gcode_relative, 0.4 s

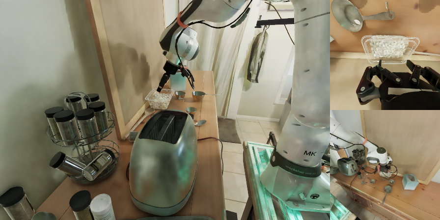R 573 -345 105, 44 8 -89, -13 99 3, 87. Camera 271 510 419, 27 -85 -44, -95 -30 -2

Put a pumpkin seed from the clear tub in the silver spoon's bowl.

G91 G1 X-0.2 Y0.9 Z0.1 A0.1 B0.2 C0.1 S87.5
